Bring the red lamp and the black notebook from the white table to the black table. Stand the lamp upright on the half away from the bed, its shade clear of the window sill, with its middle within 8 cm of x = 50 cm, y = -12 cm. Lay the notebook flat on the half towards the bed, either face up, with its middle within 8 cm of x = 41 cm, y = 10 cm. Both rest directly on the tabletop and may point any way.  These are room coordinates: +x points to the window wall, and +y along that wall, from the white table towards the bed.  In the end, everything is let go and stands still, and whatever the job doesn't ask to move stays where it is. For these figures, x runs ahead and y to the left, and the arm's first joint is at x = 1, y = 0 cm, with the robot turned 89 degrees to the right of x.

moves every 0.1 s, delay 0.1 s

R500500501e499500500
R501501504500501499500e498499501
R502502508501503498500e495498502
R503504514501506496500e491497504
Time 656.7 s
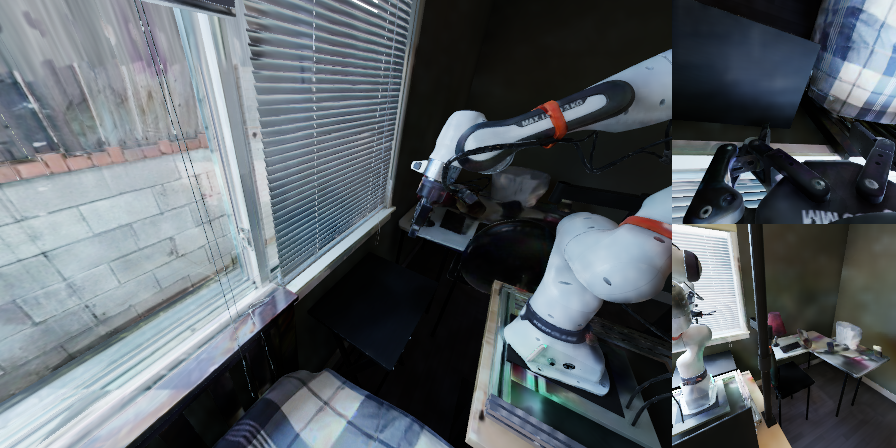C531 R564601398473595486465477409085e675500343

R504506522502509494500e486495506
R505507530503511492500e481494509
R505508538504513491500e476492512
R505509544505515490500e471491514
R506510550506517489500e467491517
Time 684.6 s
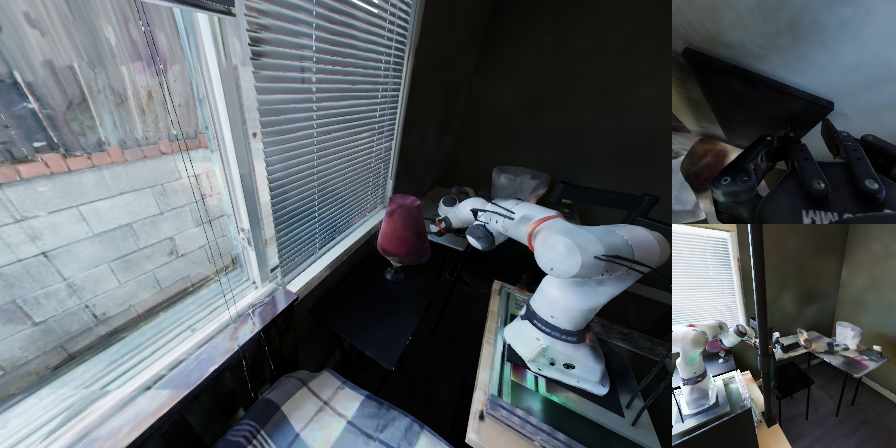C531 R679692573534572560407514535030e650607427

R499504499e505506498
R499504499
R499504498
R499505498
R501505497
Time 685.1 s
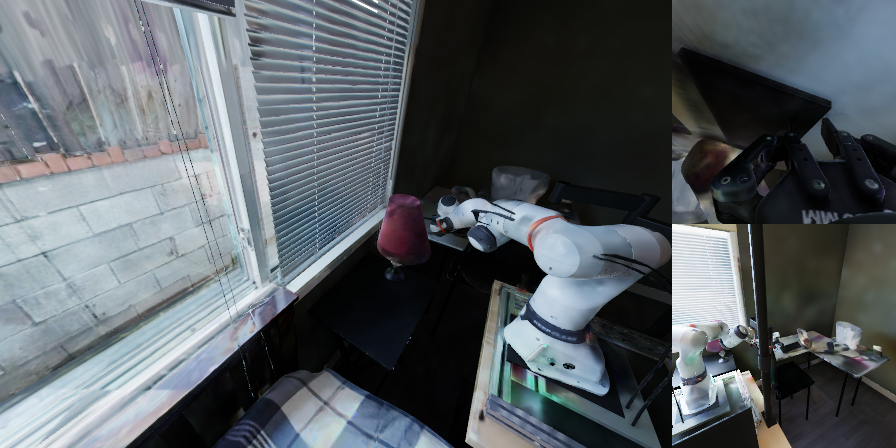C531 R679692573534573560408514536030e652608426

R502505497
R503506496
R502505497
R502505497
R501505497
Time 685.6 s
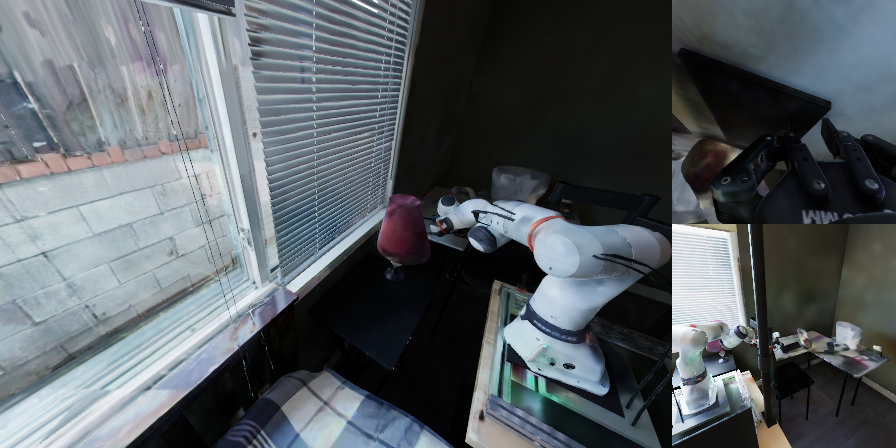C531 R679692573534573559408514536030e652608426

R500504497
R500504497
R500504498
R502504497
R503504497
R505504496
R506504496
R508504495
R510504495
R511504494
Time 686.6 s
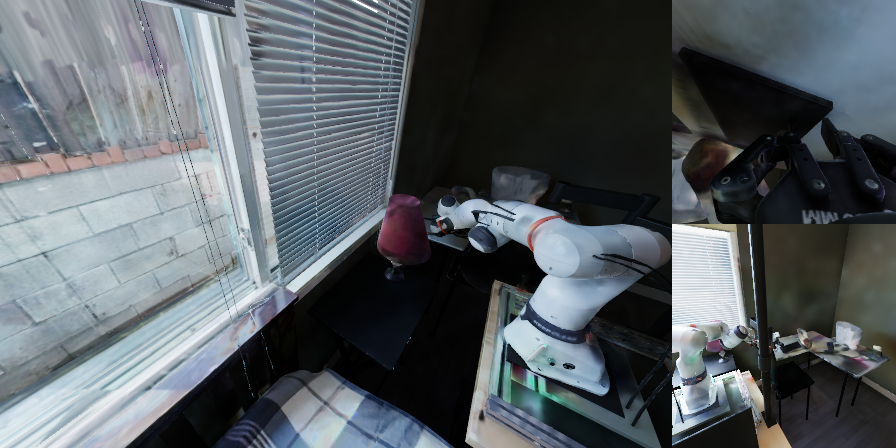C531 R679692573534572560408514536030e652608426

R512504494
R513504493
R514504491e497484506
R514504490498503501500e495480507
R515504488497504501500
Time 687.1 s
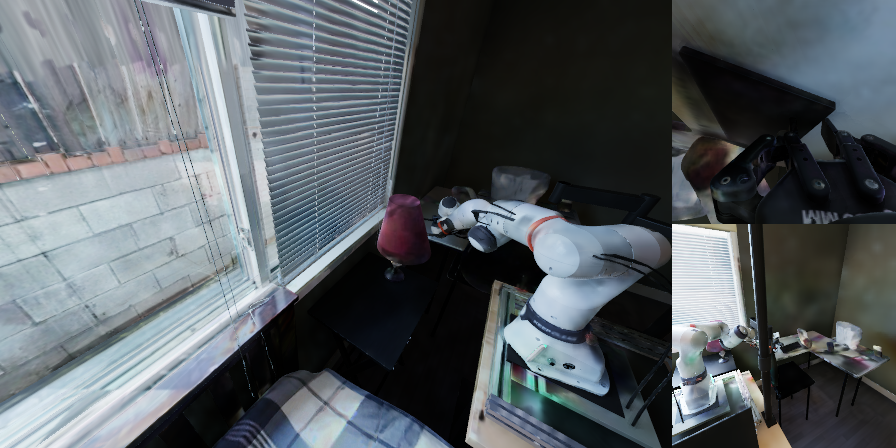C531 R680692573534571562407514535030e652608426

R515505487496506502500
R514505486496506502500
R512505485496507502500
R511505483496507502500
R511505482495508502500
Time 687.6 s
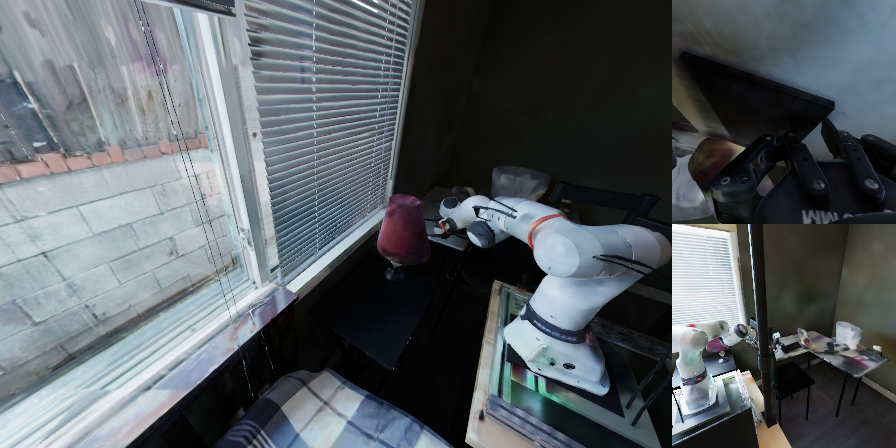C531 R682692572536571561408514537030e651605428

R512506481495508502500
R512506479495509502500
R513506478495509502500
R513506476494510502500
R514506475494511502500
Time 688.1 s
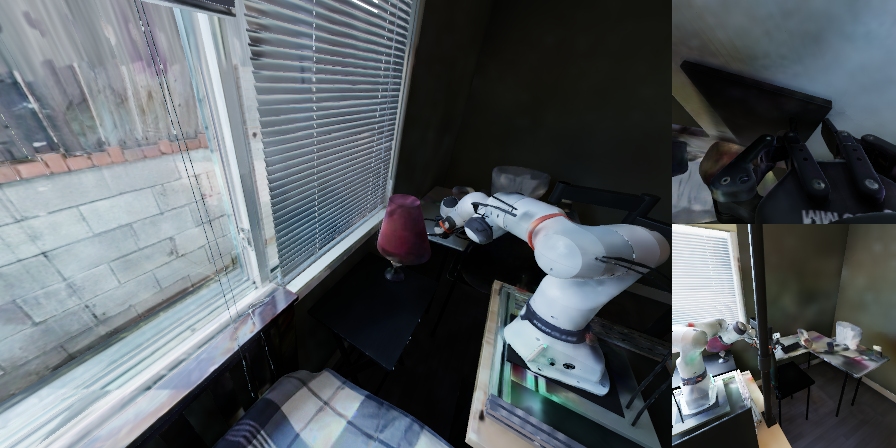C531 R684692570538572558410514542030e648601429

R514506474494511503500e487471506
R514506473494512503500e487471506
R515506472494512503500
R513506472494511504500
R511506472494511504500
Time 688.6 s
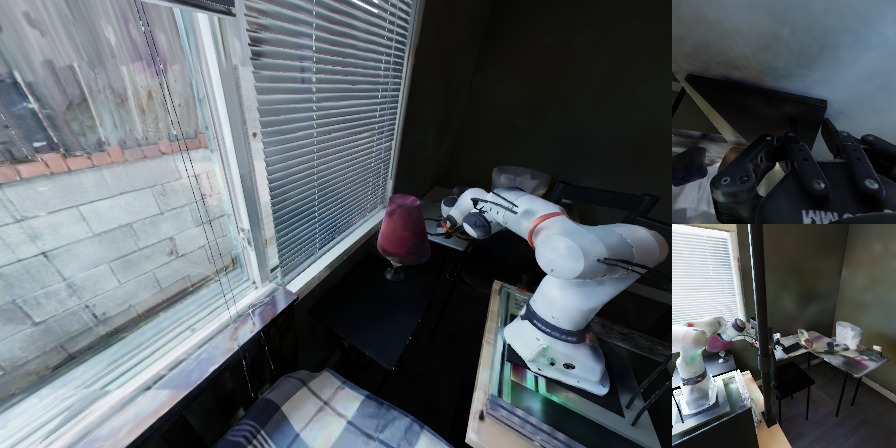C531 R689692566542573554414514549030e646597430

R510506472493511504500
R510506472493511504500
R510506471493511504500
R510506471494512504500
R510506471494512504500
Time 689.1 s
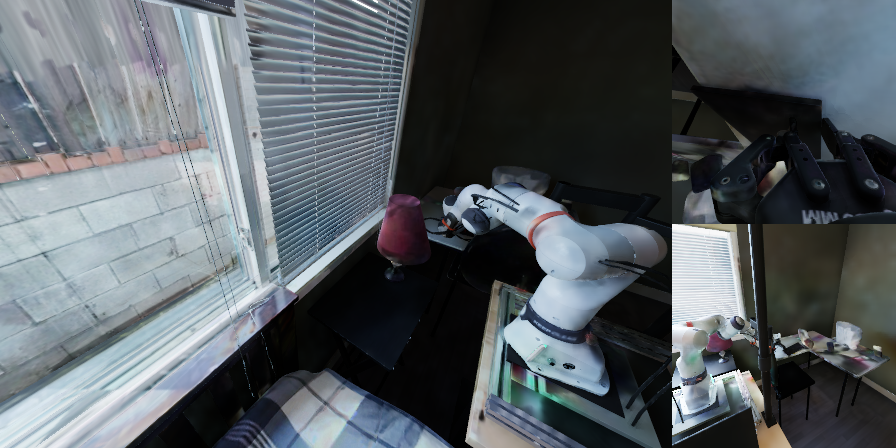C531 R692692562545575548418514556030e644593431

R510506471494512504500
R510506471494512504500
R510506471494512504500
R511506471494512504500
R500500500500500500500
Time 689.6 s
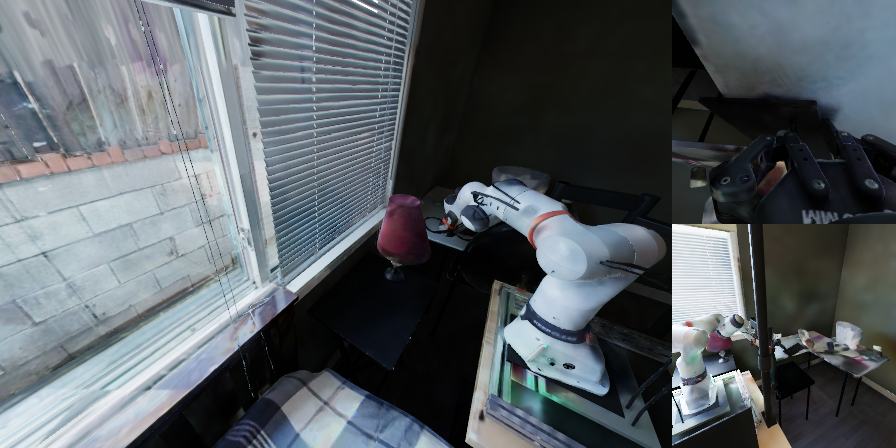C531 R696692558548576544423513562030e643590431

R500500500
R498500501
R498500501
R498500501
R499502501
R499503500
R499504499
R500505498
R501506497499499501500
R502506495
R502506493
R503506491498499502500
R504506489497499503500e506490502
R505506487497500503500
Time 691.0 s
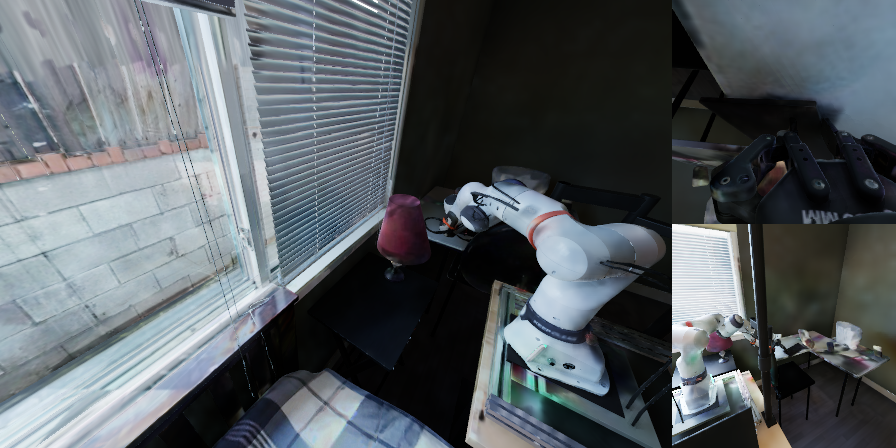C531 R696692558549576543423514562030e642590431

R506506485496500504500
R506506483496501505500
R504506481495501506500
R502507479494501506500
R500507478492501506500
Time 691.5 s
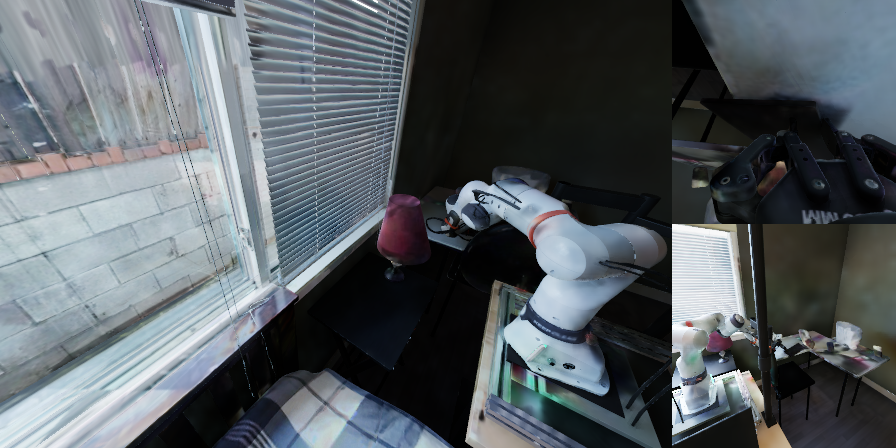C531 R698692557548576543423514562030e644589431

R498507477492501507500
R496507479492501506500
R495507481493501505500
R494506483494501504500
R493506484494500504500
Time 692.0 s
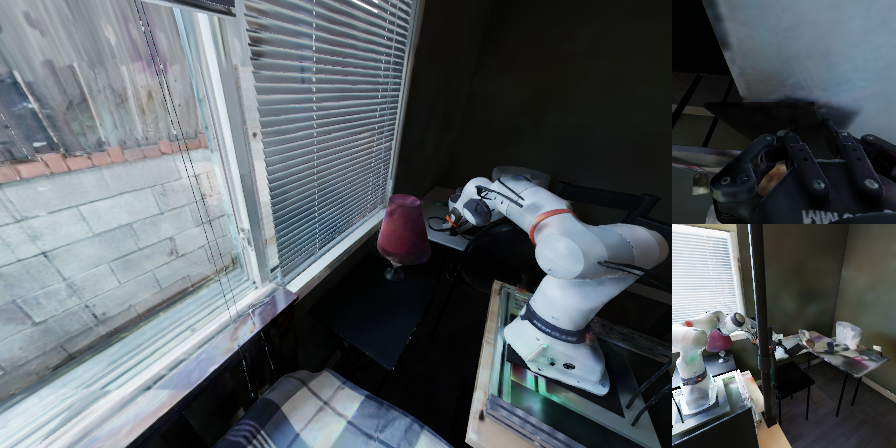C531 R699692555546579541423514562030e645586432

R493506484494500504500
R493506485495500504500
R493506485495501504500
R493506486495500504500
R493506486495500504500
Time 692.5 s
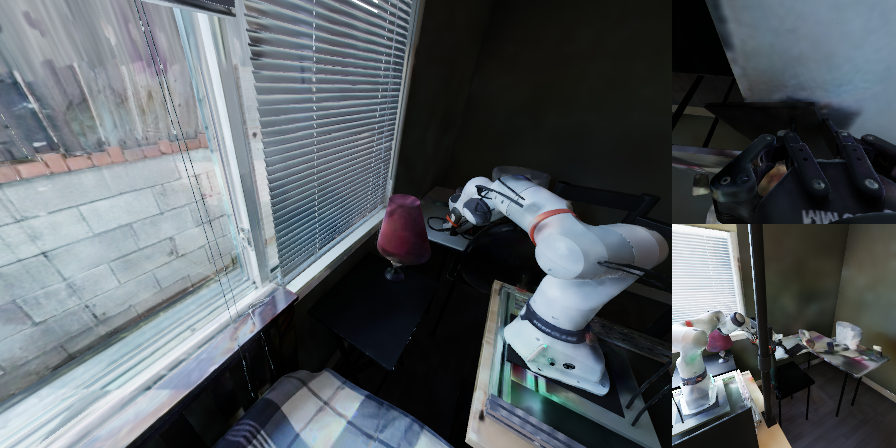C531 R700692554546579540423514562030e645586432

R493506486495500504500
R493506486495500504500
R493506486495500504500
R493506486495500504500
R492506486495500504500
R492506486495500504500
R493504489495500504500
R493502491495500504500
R493500494495500504500
R493498497495500504500
R493495499495501504500
R493491500496500504500
R492485500496500504500
R492479500497499504500
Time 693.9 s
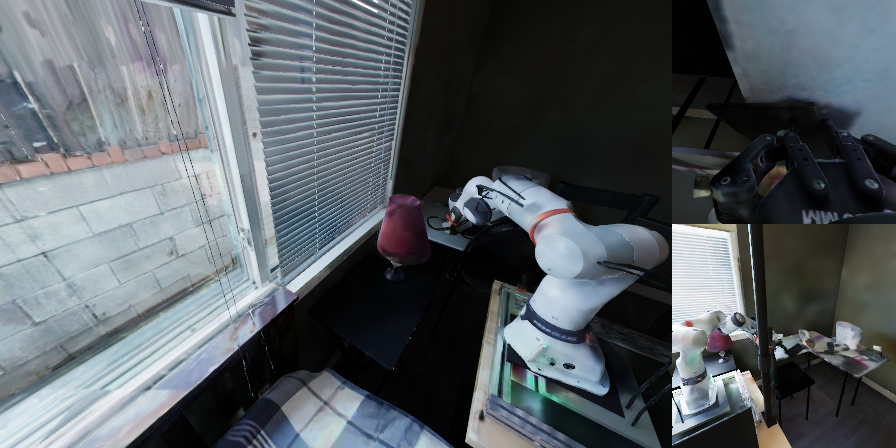C531 R700692554546580539423514562030e645585432

R491469499497499503517
R490459499498499503517
R488449500498499503534
R485443500498498503525
R482441498498498503536
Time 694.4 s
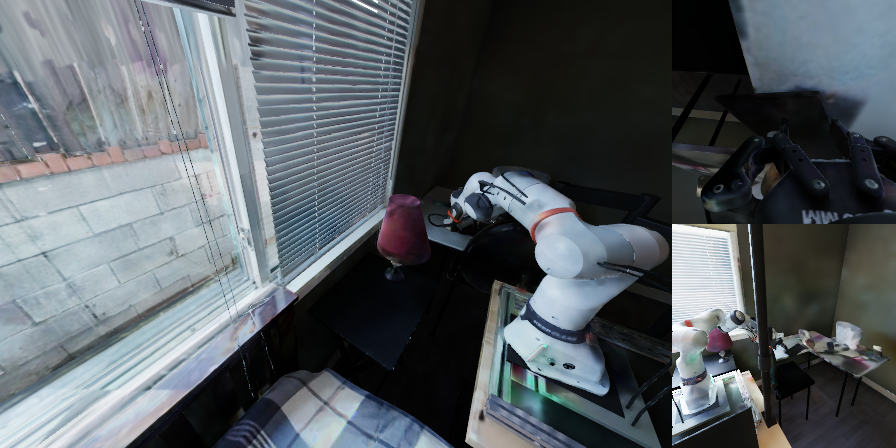C531 R701687553546580537424515563053e645581432

R480442496498498503528
R481454495498498503520
R482466495498498503512
R484475496498498503500
R485480497499497503500
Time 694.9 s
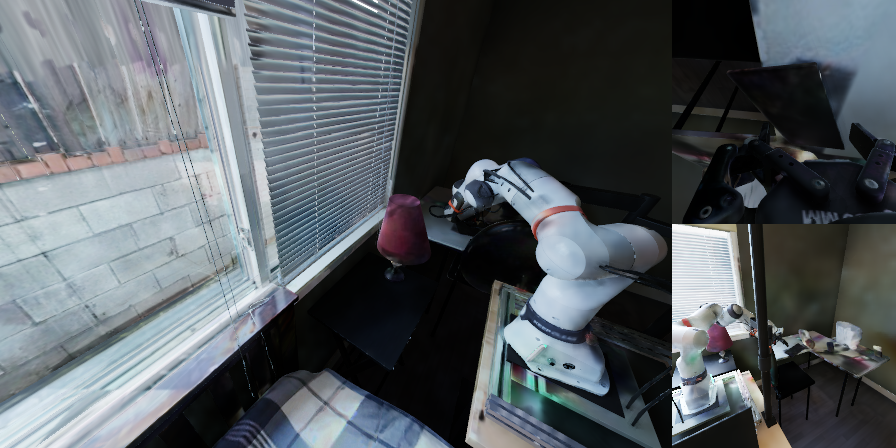C531 R700676553546581536424515563085e642571432

R485481499499497503500
R485480501499497503500
R486478504500498502500
R490479505
R495483504
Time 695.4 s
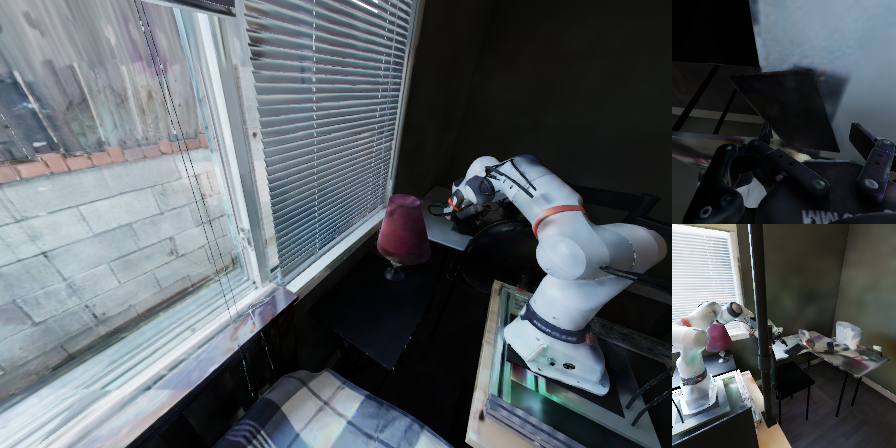C531 R697675552544582536423515562085e641567431

R499490502
R501497500
R502501500
R501503501
R501502502
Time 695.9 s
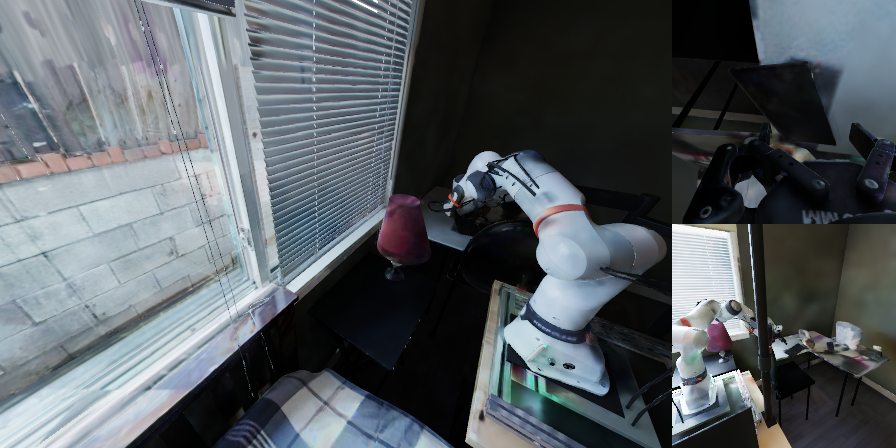C531 R696671552544582536422514562085e641564431

R501501503
R501501503
R501501503
R501501503
R501501503
R501501503
R501501503e501503501
R503502501501501501500e501503501
R505503499501502502500e501503501
R509504497501504503500e502503501
R512504494501506505500e502503501
R515505491500507506500e502503501
R517506488500508507500e502502500
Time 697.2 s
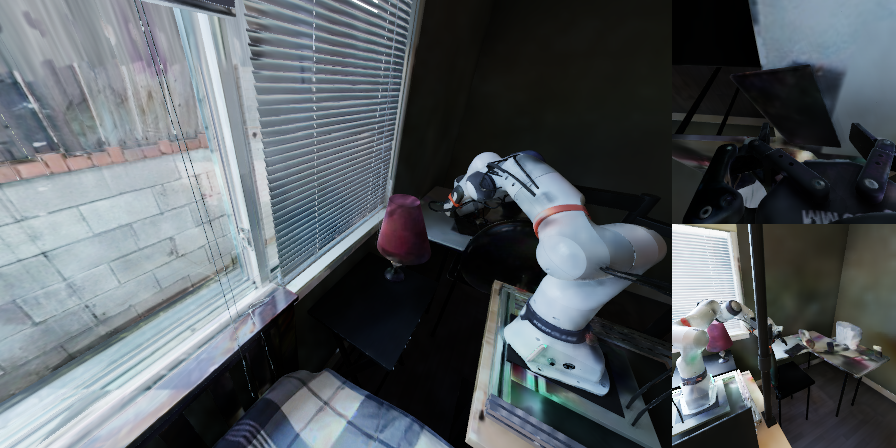C531 R698672551543584535425512565085e641565431

R518507486500509508500e502502500
R518508483500510509500e502501500
R519509481500511510500e501501500
R519509479501511512500e501500500
R518510478501512513500e501499500
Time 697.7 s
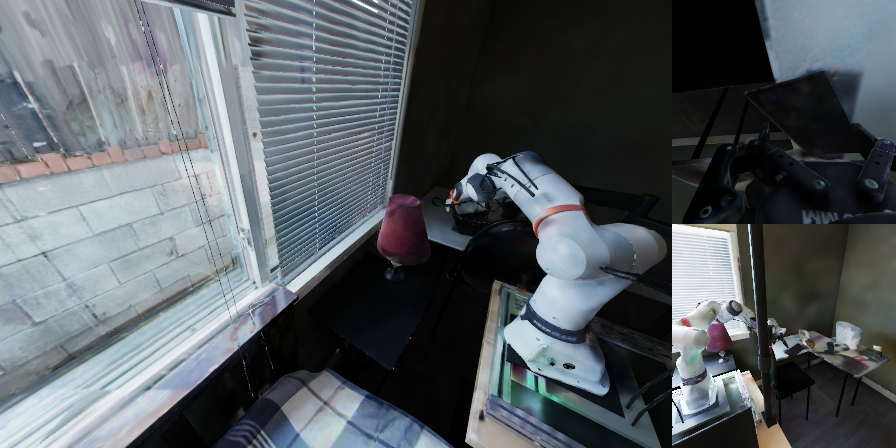C531 R704675546537588529433504574085e642566431

R517510477502512513500e501499500
R516510478503512514500e501498500
R514509478504512514500e501498500
R514509479505512515500e501498500
R512508480507512515500e501498500
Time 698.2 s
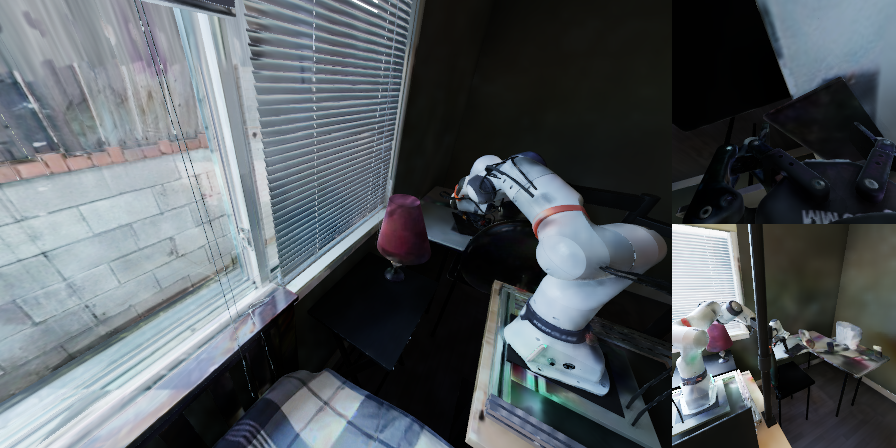C531 R708680539525593527446490584085e643566431

R512507482508512515500e501498500
R511505484509512515500e501498500
R510503487510512514500e501498500
R510501489511512513500e501497500
R510499491512511513500e500497500
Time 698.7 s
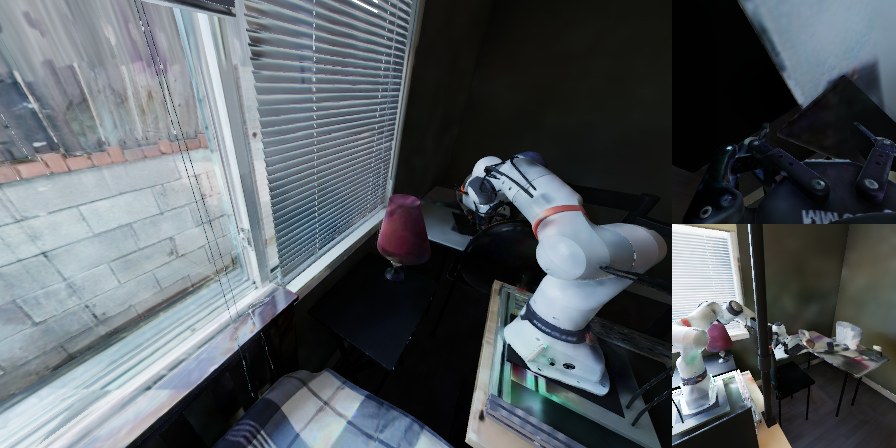C531 R711683535510593535463471588085e643567431

R511498493513511512500e500498500
R513496495514511511500e500498500
R514494496514511509500e500498500
R514493498514510508500e500498500
R515491498514510507500e500498500
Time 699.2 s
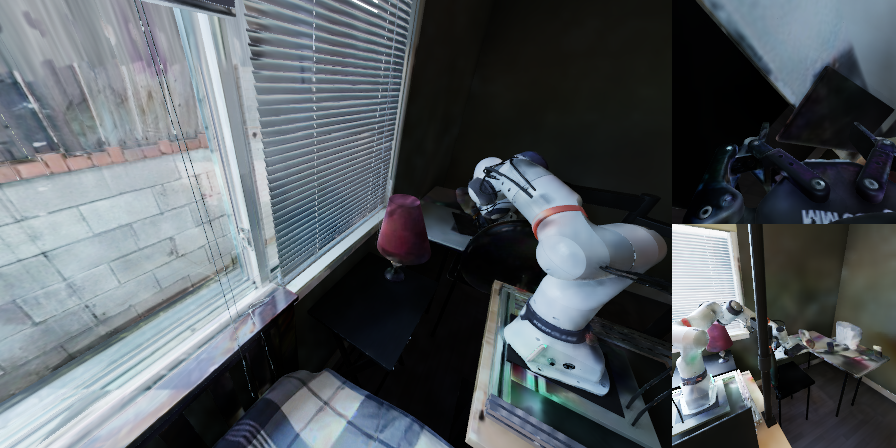C531 R712682536500586550481451585085e644567431

R516490499514510506500e500497500
R518489498514510505500e500497500
R518489498513509504500e499498500
R519489497512509503500e499498500
R519489496510508502500e499498500
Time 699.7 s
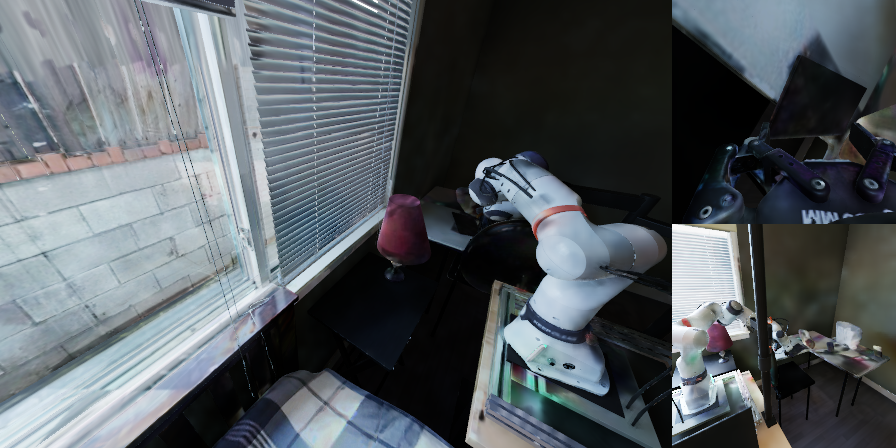C531 R715678539498576565495435576085e645567431

R518490495509507501500e499498500
R516492494507507501500e499498500
R515494493506506500500e498498500
R513496491504505500500e498498500
R512498490502504499500e498498500
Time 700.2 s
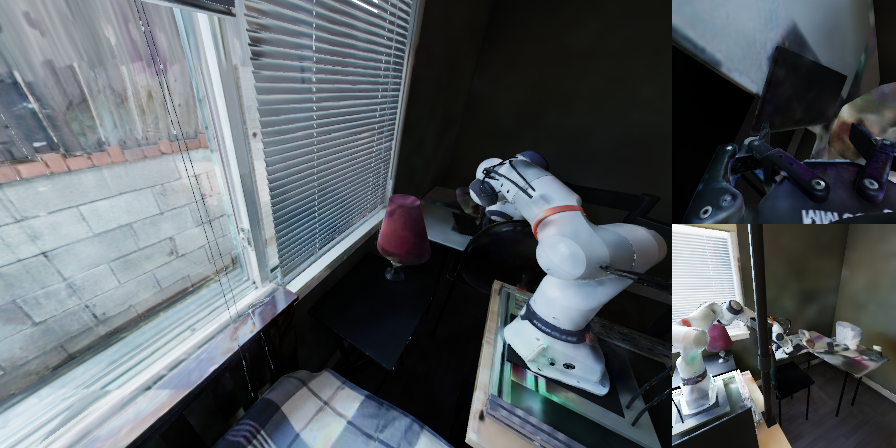C531 R717675541500568573501427568085e645567431

R512500489501503499500
R511500489500503499500
R511500489500503499500
R511500489500503499500
R509500491500503499500
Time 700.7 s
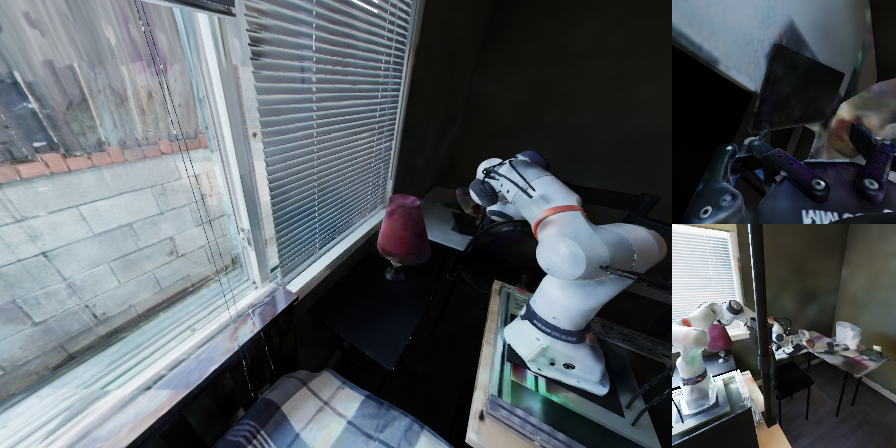C531 R718675541501567574502426567085e645567431

R505500493
R501500497
R499499499
R498498500
hold
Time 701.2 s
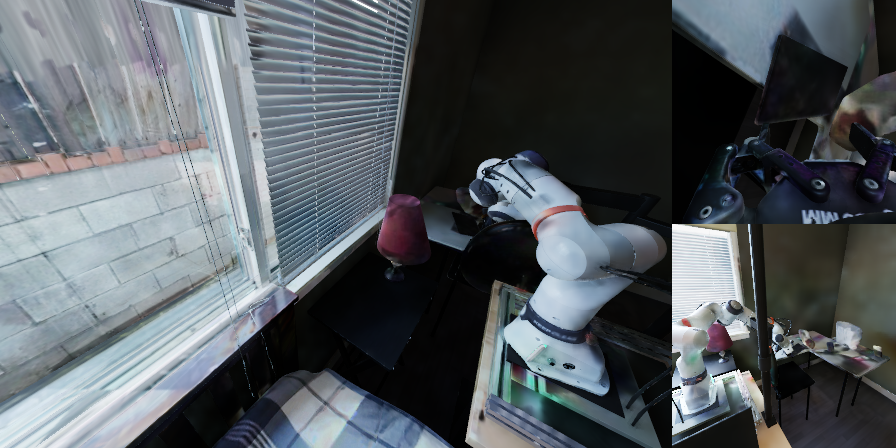C531 R720675539502567574503426567085e645567431

hold
hold
hold
R501509500502501500500
R501519501503501500500
R501530501504500499500
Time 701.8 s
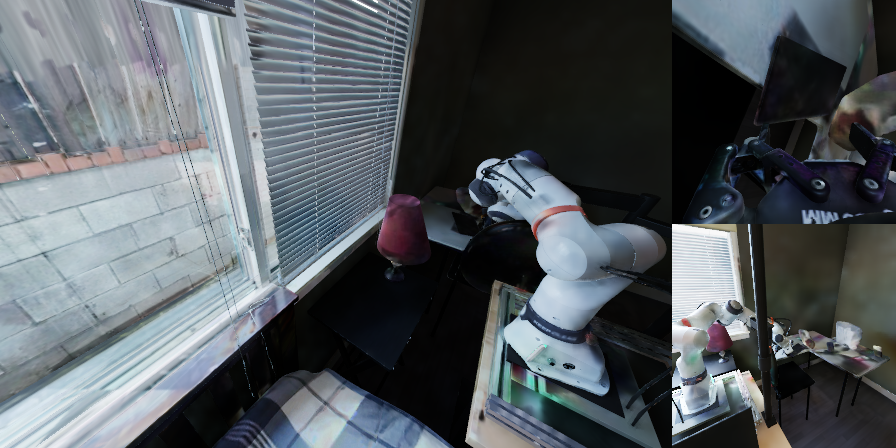C531 R720675539503567575503425566085e644568431

R500538501504500499500
R501542503504499500500
R502542507505499500500
R503538510505499500500
R504535512506499500500
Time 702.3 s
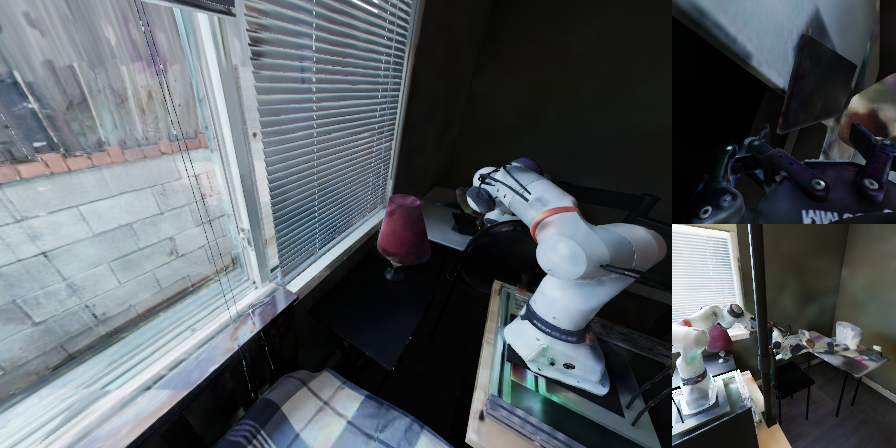C531 R720686537505563577504422563085e645574432

R503528515506498500500
R503522517507498500500e528522499
R502518518507498500500e530517499
R504514518507498501500
R506509515506499501500
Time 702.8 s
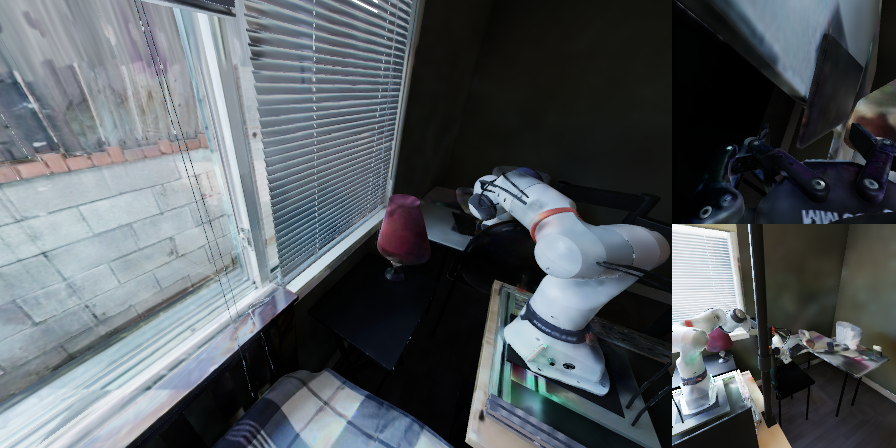C531 R719694539505558581503419558085e649581432

R505507512504499500500
R502507509
R500508508
R500508507
R501508506
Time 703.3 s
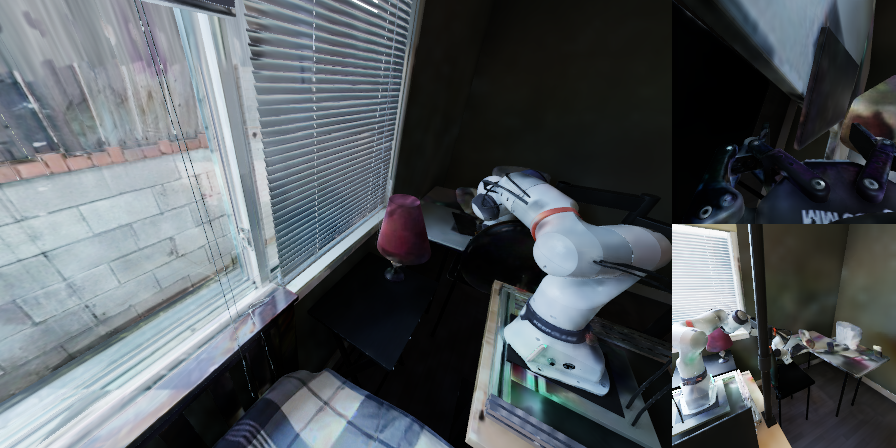C531 R720694541505555583503417555085e652582432

R502507505
R502505503
R502502502
hold
R499498501
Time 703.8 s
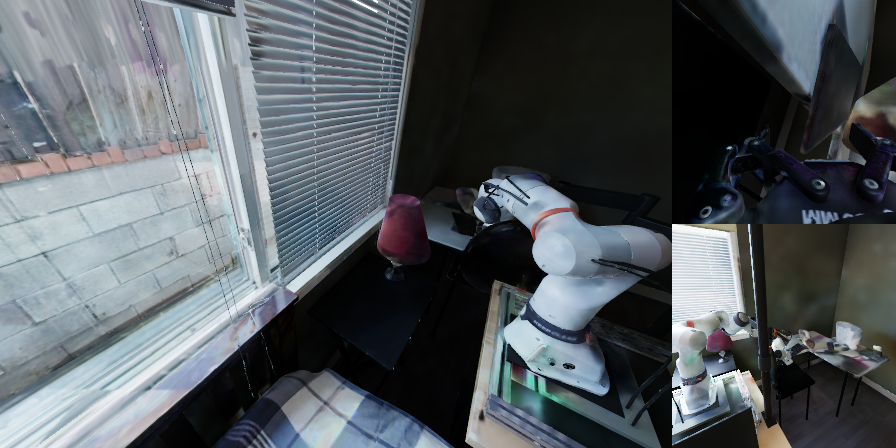C531 R721696542504555584502416555085e654585432

R498498500
hold
hold
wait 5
R499499498499501500460
R499499498499501500460
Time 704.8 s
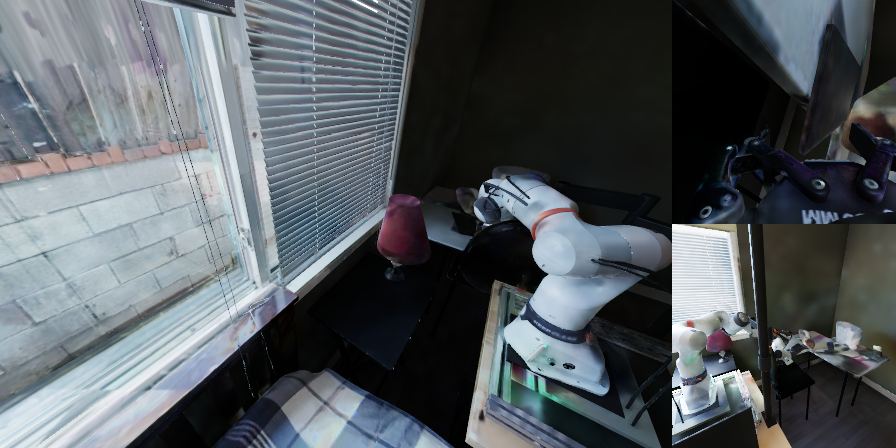C531 R721696543504554584502416554084e654585432

R500499498499501500460
R500499498499501500460
R501499498500501500460
R501498499500501500460
R501498500500501500460
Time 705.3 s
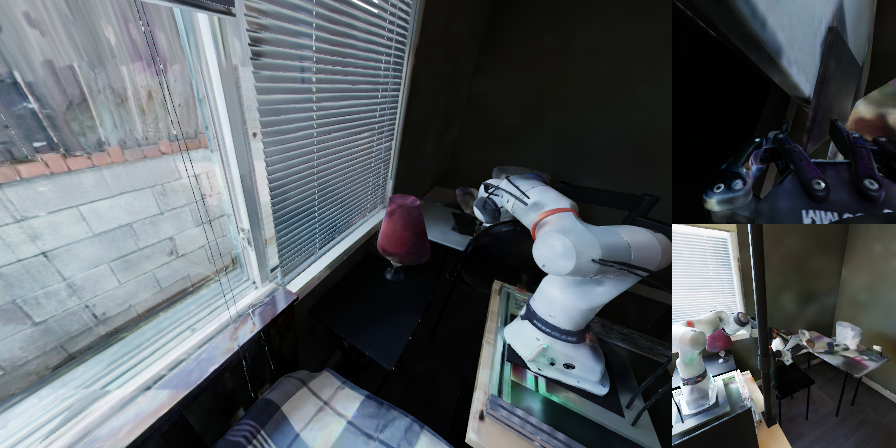C531 R720696543504555584502416555043e654585432

R501498500500500500461
R500499500500500500470
R500503498499500500473
R500504498499500500473
R500504498499500500474
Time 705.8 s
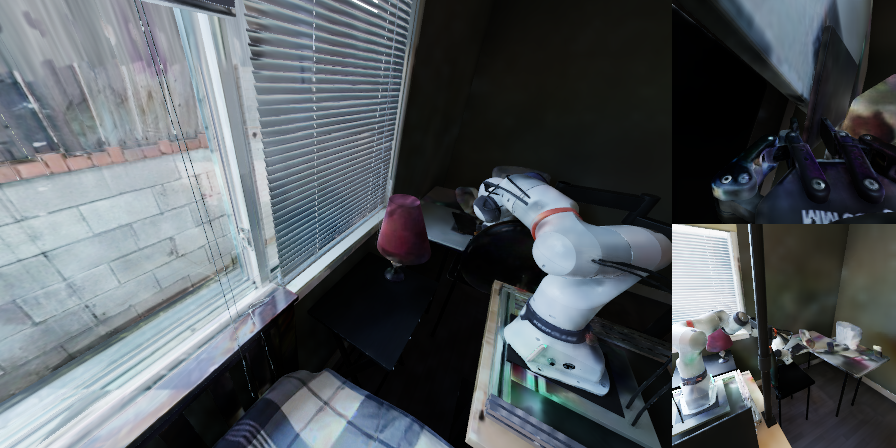C531 R721695543505554584503416554027e654584432

R500504498
R500504498
R500504498
R500504498
R500504498
R500504498
R500504498
R500504498
R500504498
R500504498
R500504498
R500504498
R500503498
R500503499
R500503499
R500502499
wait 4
R500497500
R499494499499499500490
R499490498498499500490
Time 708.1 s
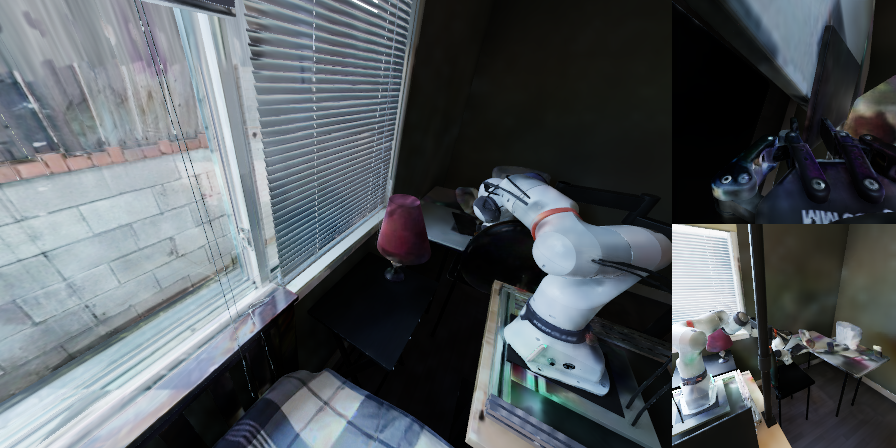C531 R721696542505555584503416554027e654584432

R498486497497499500490e503479501
R497481495497500500490e501472501
R496477494497500501490
R495474493497500501490
R495473493497500502490
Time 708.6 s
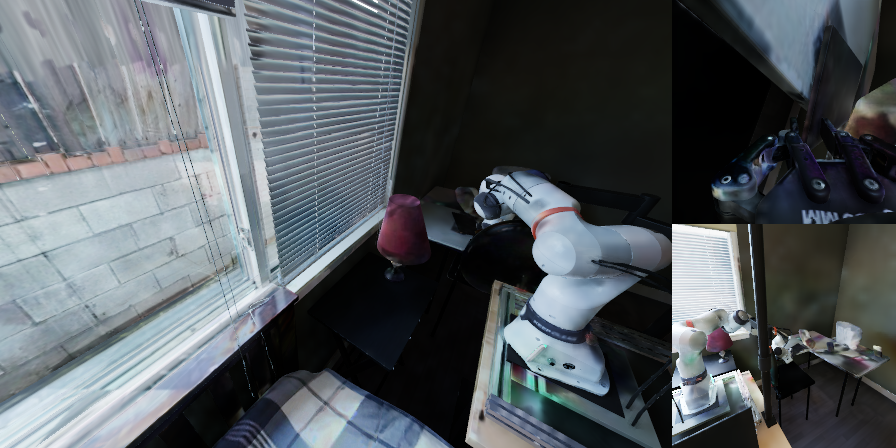C531 R721693541505559581502419559028e654580432

R494472493497500502490
R492471493498501502490
R492476495
R492480497
R494483500502500503490
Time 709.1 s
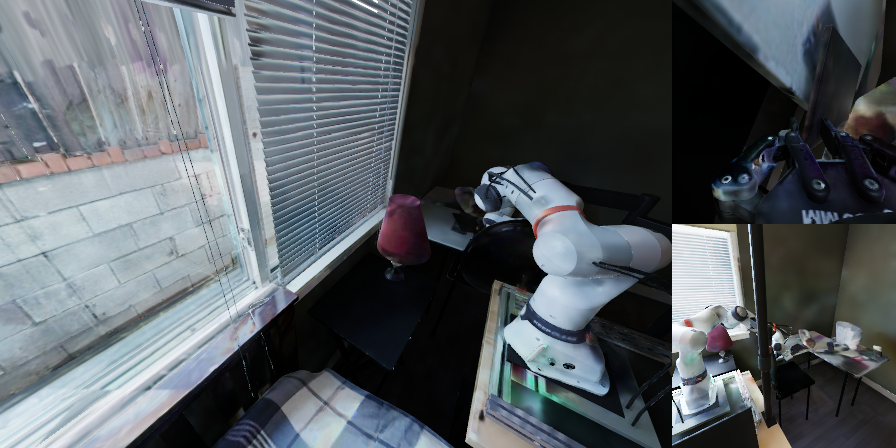C531 R720689539506563578501422563027e652574432

R495485501502500503490
R495486502502500503490
R495486502502500503490
R496487503503500503490
R497488504503500502490
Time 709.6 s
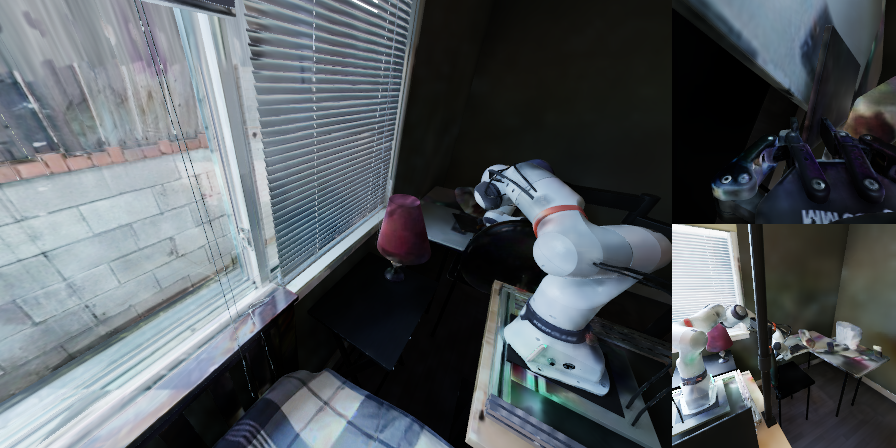C531 R720687538505564577502423563027e652572432

R497491504503499502490
R498494504
R499498504
R499500503
R500501503
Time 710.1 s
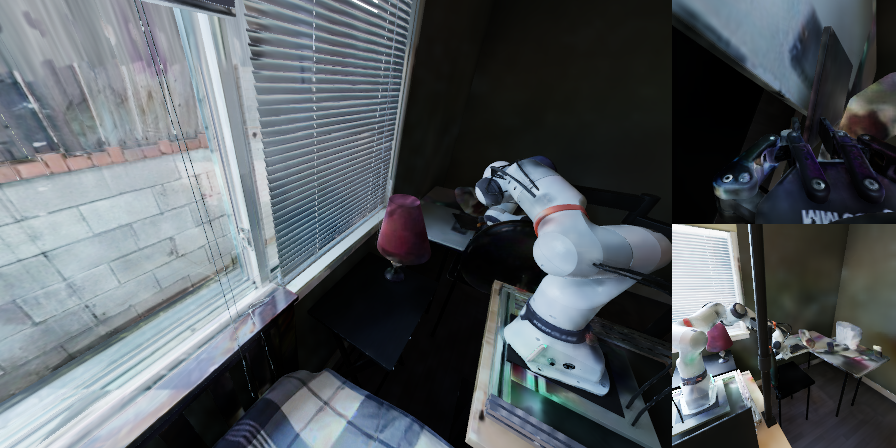C531 R719684538504562578504422562024e652569432

R500501503
R500501503
R500501502
R501501502
R501501502
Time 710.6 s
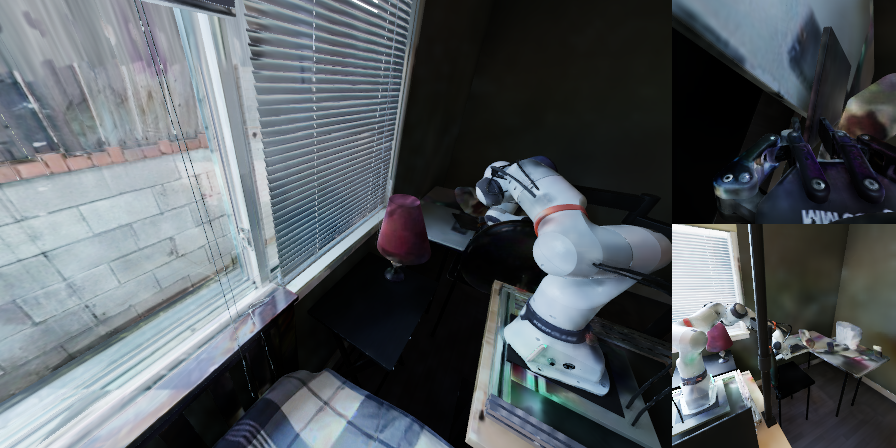C531 R719684539503562579504421562023e652569432

R501501502
R501501502
R501501502
R501501501
R501501501
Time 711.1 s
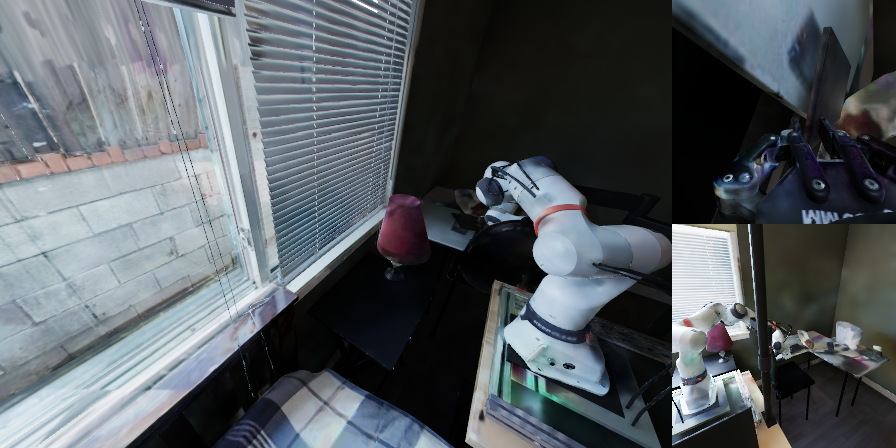C531 R719684539503562579503421561023e652569432

R501501501
R502501501
R501499502
R500497504
R499495506
R498493506
R497493506
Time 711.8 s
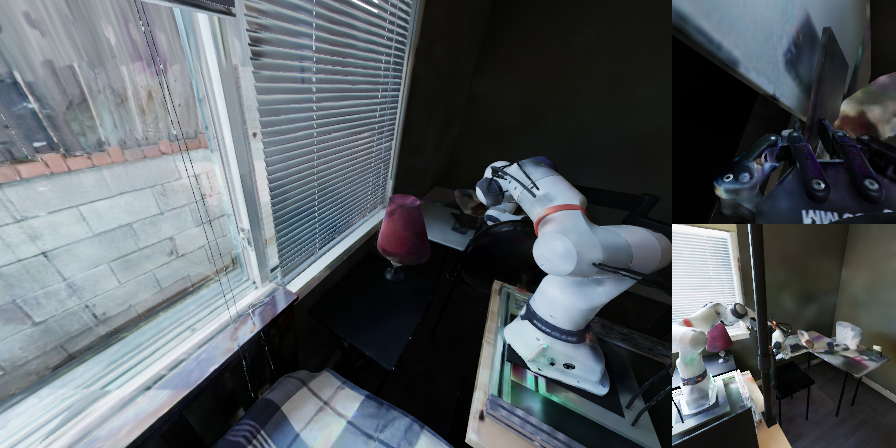C531 R718683540503561579503421561023e652569432

R497492506
R497491506
R496491506
R496490505499502500490
R495489505
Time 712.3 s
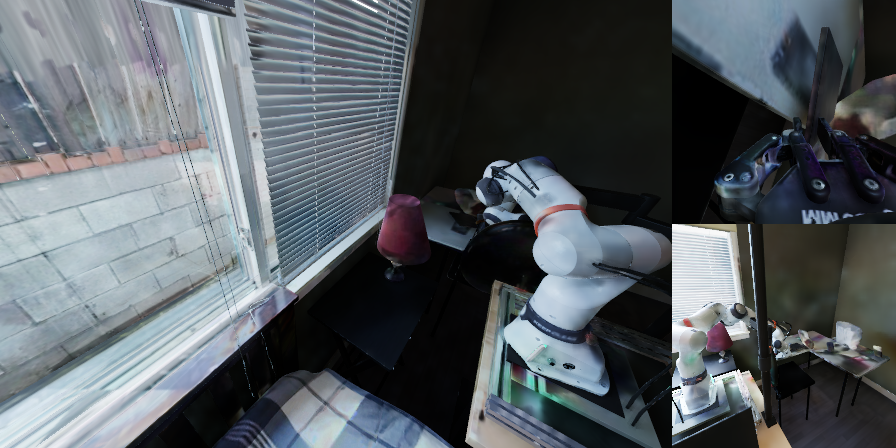C531 R717681543502559580502420559021e652569432

R495489505
R495487505499503500490
R494486505
R494486505499503501490
R496488503499503501490
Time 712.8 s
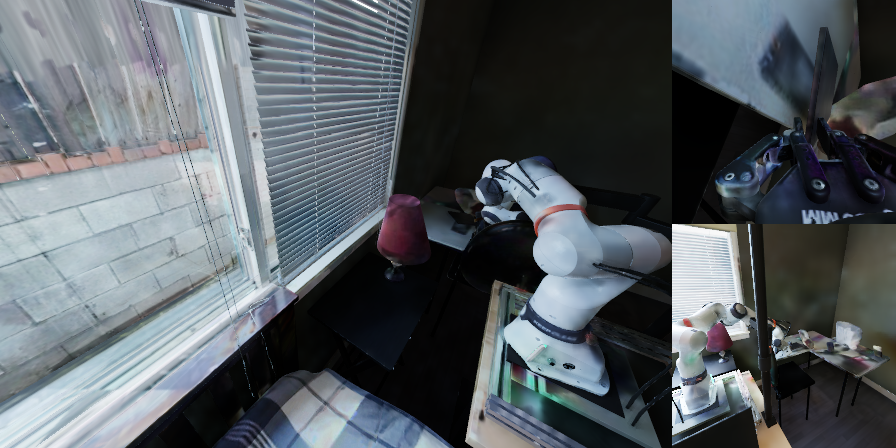C531 R716678546503558581501419558019e652569432

R497491500499503501490
R498493498499503501490
R499494497499503501490
R499494497498503501490
R499494497498503501490
R499495497498503501490
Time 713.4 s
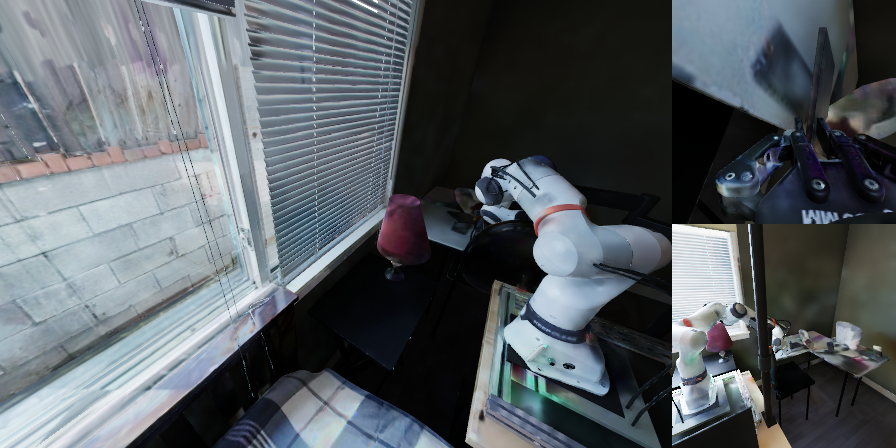C531 R715677547503558581501419558018e651569432

R500496497
R501498496
R502500495
R503501495
R502502495
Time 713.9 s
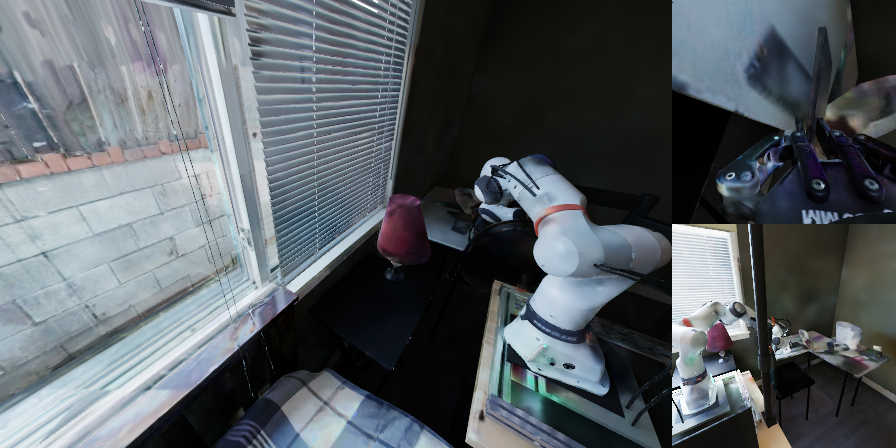C531 R714675548504558581504419558017e650567432

R502503495
R501503496
R500504497
R500504498
R499504498
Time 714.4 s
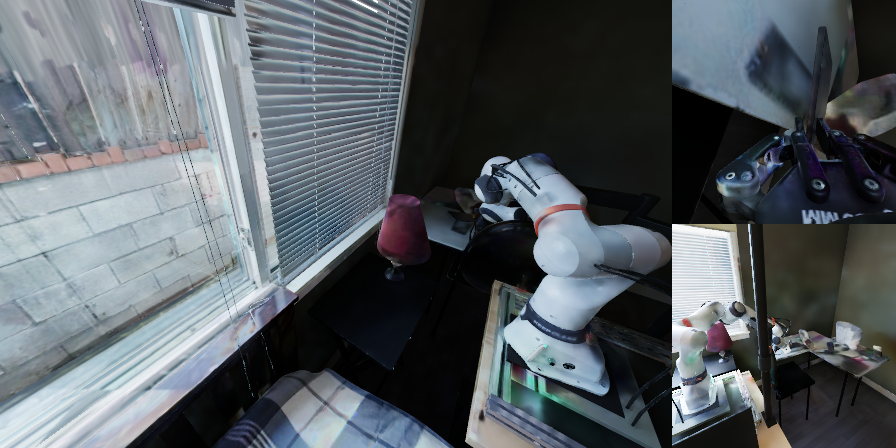C531 R715675547505559581504419559017e650567432

R499503499
R499503499
R499503499
R499502500
R499502500
R499502501
R499501501
R499501501
R499501501
R499501501
R499501502
R499501502
R495499501
R492498500500498500490
R488497499
R485495499
R483494498500497500490
R481491498500497501490
R480485498499496501490
